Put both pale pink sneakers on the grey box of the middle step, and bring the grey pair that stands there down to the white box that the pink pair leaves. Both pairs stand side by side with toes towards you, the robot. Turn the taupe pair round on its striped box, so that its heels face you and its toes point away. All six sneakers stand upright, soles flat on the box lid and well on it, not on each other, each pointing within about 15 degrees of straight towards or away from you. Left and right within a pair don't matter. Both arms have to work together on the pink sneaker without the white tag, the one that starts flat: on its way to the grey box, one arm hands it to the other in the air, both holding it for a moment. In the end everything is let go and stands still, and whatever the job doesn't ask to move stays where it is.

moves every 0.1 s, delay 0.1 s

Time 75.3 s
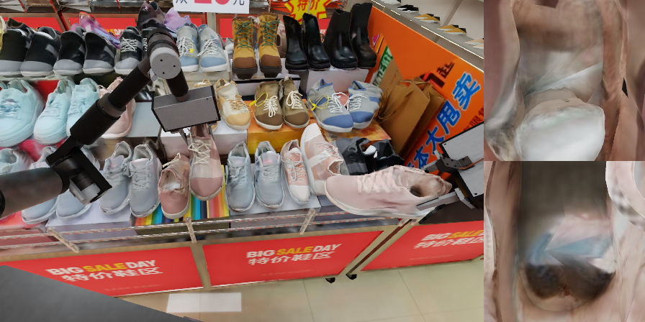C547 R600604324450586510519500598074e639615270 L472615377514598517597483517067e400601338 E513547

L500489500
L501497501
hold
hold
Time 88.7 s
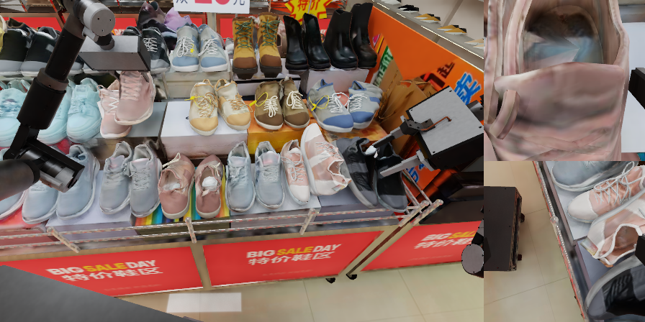C547 R580592338445583511520500598082e618607286 L418592416495583555600501508074e380597336 E513547

L497543507
Re495501501 L497535508
Re495501501 L497527510
L496516512
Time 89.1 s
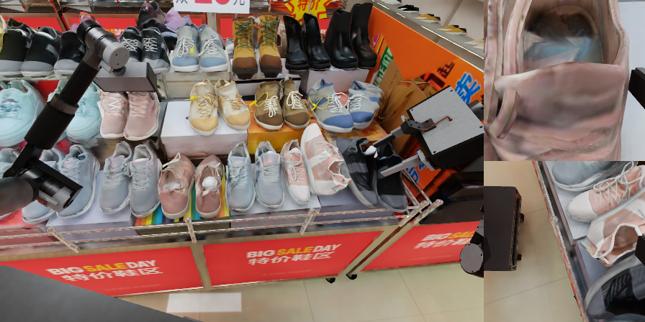C547 R580592338445582511520500598082e617607286 L417610420494583555600501509074e378606331 E513547

L495510513
L496505512
L496503511
L497502508
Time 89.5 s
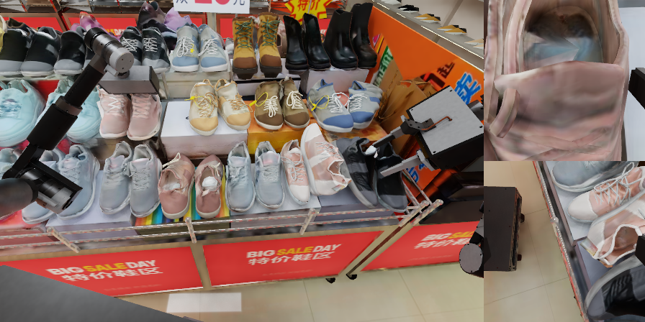C547 R580592338444582511519500598082e617607286 L416612425494583555600501509074e377606330 E513547

L497501505
L498500502
hold
hold
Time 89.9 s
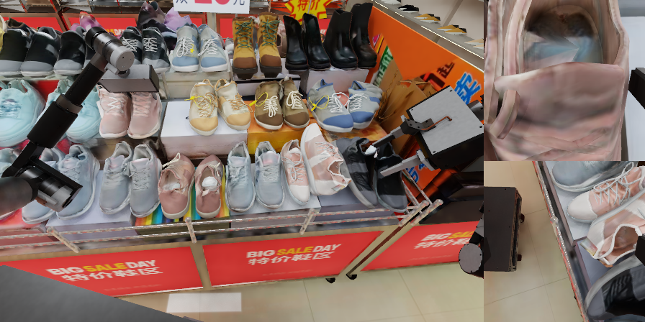C547 R580592338444582511520500598082e617607286 L416612427495583555600500509074e377606331 E513547

hold
L500500500500501501514
L500500500500501501509
hold
hold
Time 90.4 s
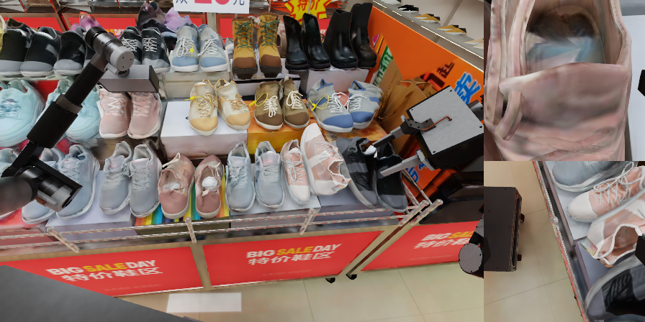C547 R580592338444582511520500598082e617607286 L415612427494583555600502508085e377605331 E513547

hold
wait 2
L500495497
L501490493
L502480488
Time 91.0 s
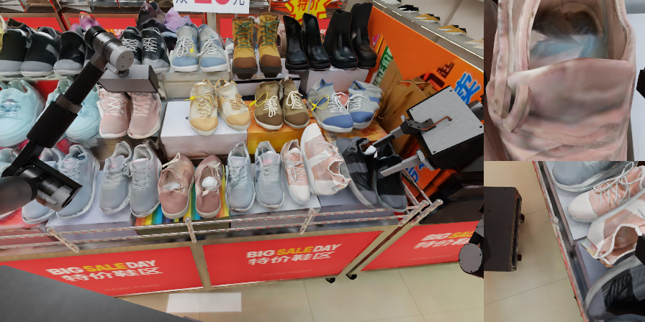C547 R580592338444582511520500598082e617607286 L415611425493583555600502509083e377604332 E513547

L502472483
L497463478499500500500
L491457474498501499500
L482458477496503499500
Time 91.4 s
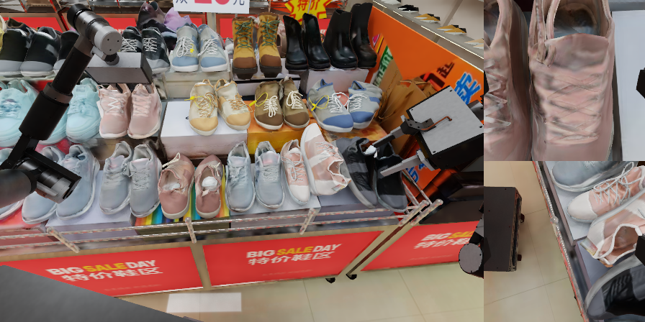C547 R580592338444582511520500598082e617607286 L414599417494585553600502508083e377600334 E513547

L473461480494503499500
L463462480492503499500
L456461480491504499500
L461467484492504498500
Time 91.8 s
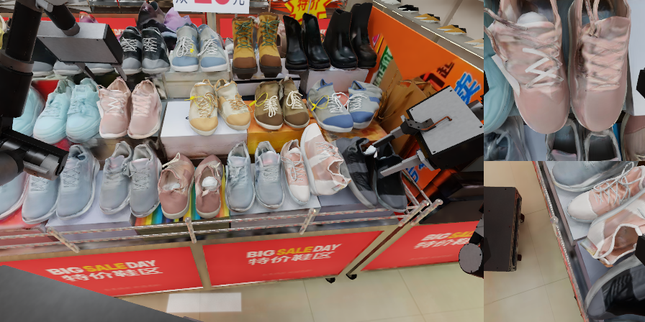C547 R580592338444582511520500598082e617607286 L399580405498591541600502501083e371588337 E513547

L469474488494503499500
L479481492496502500500
L486487495
L493494497
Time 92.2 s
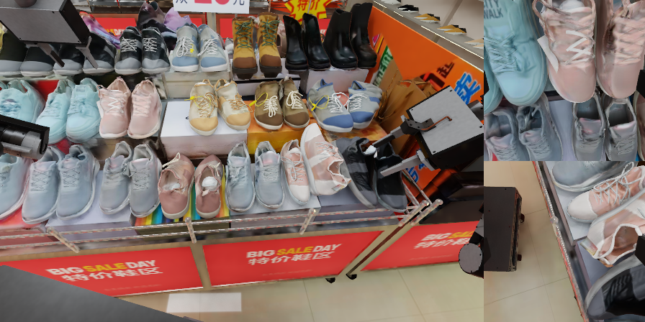C547 R580592338444582511520500598082e617607286 L389572401500594535600501498083e367579338 E513547

L498498499
hold
hold
hold
